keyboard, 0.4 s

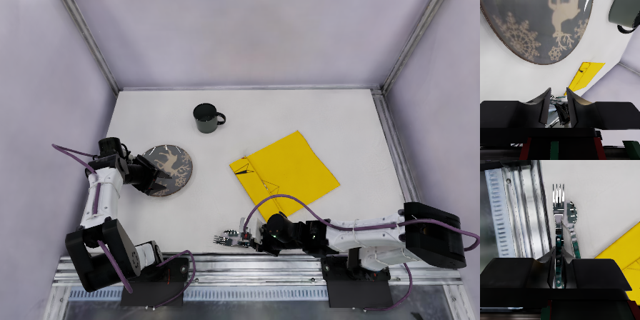R 29 916 236, -74 66 12, 14 -2 99, 12. L -259 834 418, 34 84 42, 51 -54 67, 35. Camera 956, -2 86 51, 100 2 0

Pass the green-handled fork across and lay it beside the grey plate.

R> a14 r5 w38 k1 e10 l2 x12 L> d39 r14 w11 k8 e4 j5 z6
